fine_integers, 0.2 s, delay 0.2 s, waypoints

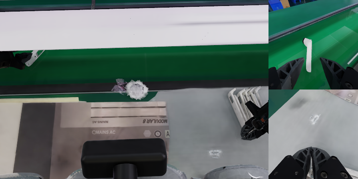R 240 -380 30, -25 44 -86, 87 50 0, 2. L 543 344 80, 58 -41 -71, -57 -82 0, 38. Camera -50 -13 1072, 41 -1 -91, -3 -100 0
24016,-38016,2982,-13368,-23022,-3631,236,54299,34449,7984,25802,-8133,10700,3829

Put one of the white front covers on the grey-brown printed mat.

23958,-37882,7897,-13434,-22940,-3663,0,54267,34536,8015,25817,-8176,10719,3910
